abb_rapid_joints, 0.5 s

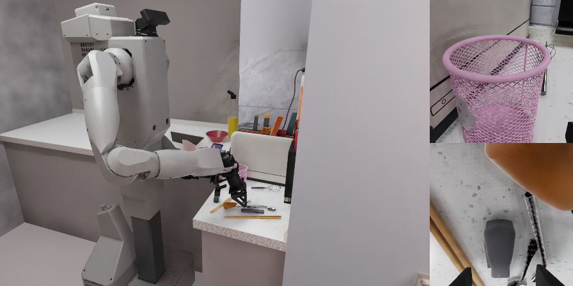R joints -38 -36 71 93 83 36 53, 566 -73 47, 40 8 -91, -21 98 0, 44. L joints -23 11 -27 -99 3 -15 -50, 422 149 57, 93 36 -7, 36 -93 0, 89. Camera 803 -1135 717, -31 89 -34, 94 33 0
T_ROB_R: MoveAbsJ [-38.0,-35.9,70.6,93.2,83.2,35.9,53.4], vmax, fine, tool0;
T_ROB_R: g_MoveTo 44.1;
T_ROB_L: MoveAbsJ [-23.5,11.5,-27.2,-98.6,2.7,-14.8,-50.4], vmax, fine, tool0;
T_ROB_L: g_MoveTo 89.3;

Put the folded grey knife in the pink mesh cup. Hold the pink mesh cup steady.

T_ROB_R: MoveAbsJ [-37.8,-35.6,71.0,91.5,83.9,35.1,52.2], vmax, fine, tool0;
T_ROB_R: g_MoveTo 44.3;
T_ROB_L: MoveAbsJ [-22.3,11.1,-26.9,-97.7,3.2,-14.5,-50.3], vmax, fine, tool0;
